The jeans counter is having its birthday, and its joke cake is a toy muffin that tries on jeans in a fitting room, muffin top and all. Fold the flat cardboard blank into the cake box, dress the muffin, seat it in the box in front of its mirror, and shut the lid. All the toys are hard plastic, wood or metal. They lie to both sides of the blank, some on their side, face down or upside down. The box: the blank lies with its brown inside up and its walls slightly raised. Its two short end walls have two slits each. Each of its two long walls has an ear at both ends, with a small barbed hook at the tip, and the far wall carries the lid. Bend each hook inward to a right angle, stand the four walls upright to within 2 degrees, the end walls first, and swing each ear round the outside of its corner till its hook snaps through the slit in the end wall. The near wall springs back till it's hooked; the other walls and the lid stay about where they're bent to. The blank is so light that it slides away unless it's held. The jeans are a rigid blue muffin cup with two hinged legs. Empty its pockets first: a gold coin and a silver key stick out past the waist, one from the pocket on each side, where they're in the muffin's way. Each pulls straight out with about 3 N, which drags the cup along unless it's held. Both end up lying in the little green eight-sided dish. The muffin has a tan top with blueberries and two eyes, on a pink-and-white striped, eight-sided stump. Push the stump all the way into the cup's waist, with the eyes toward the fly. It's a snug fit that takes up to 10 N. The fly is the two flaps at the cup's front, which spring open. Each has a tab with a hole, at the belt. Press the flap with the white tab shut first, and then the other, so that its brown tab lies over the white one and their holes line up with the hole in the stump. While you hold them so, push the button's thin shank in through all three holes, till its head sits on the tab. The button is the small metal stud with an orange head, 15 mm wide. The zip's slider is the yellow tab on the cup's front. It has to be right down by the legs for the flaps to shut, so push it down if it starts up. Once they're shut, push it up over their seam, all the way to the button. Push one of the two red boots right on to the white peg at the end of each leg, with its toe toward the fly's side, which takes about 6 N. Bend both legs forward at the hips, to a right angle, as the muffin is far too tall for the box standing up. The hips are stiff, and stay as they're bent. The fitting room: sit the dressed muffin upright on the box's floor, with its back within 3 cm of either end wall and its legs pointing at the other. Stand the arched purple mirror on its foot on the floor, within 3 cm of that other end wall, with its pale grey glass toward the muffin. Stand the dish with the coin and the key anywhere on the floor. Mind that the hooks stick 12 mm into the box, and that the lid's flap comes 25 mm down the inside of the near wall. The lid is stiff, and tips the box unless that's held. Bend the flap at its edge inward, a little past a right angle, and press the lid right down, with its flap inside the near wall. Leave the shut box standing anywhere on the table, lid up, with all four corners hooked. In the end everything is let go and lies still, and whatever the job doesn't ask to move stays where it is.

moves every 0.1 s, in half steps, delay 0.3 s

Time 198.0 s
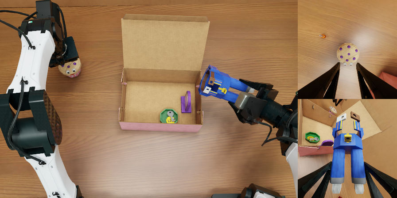C570 R564681318438541567532435569066 L434700353493597522595499532045

L500498500500500500506
hold
hold
hold
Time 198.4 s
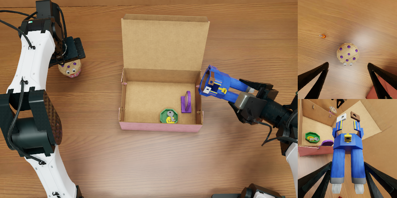C570 R564681318438541567532435569066 L434700353493597522595499532087

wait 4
L498524503
L495544506
L494552505
L493562492493498500500
L494558491493498500500
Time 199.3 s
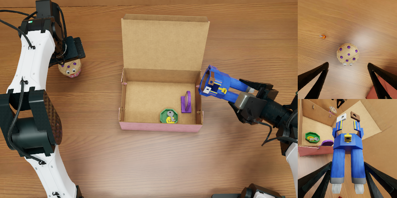C570 R564681318438541567532435569066 L434700354493597523595499532087

L496552492
L497540490
L497536490
L498534493
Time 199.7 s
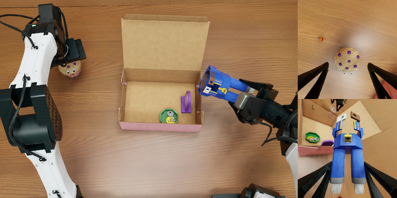C570 R564681318438541567532435569066 L433706356493597524595499532087

L498538493
L497540490
L497540490
L496534489
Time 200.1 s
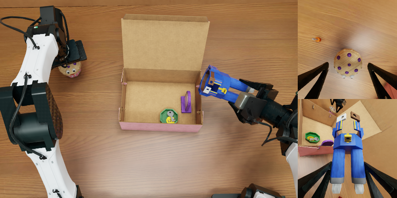C570 R564681318438541567532435569066 L433709356493597524595499532087

L497528488
L498524486
L500520487
L500520487
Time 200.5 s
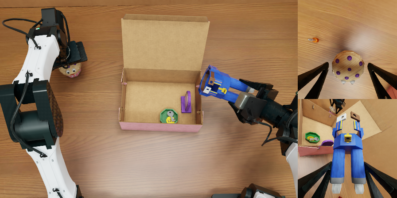C570 R564681318438541567532435569066 L432712357493597523595499533087

L500520487
L500514490
L499508494
hold
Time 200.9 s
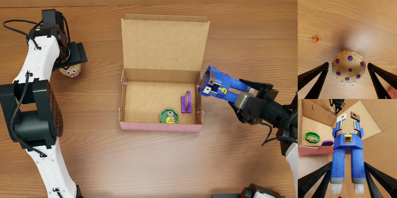C570 R564681318438541567532435569066 L432713356493597522594499533087

L500502500500500500460
L500502500500500500460
L500500500500500500460
L500502500500500500460
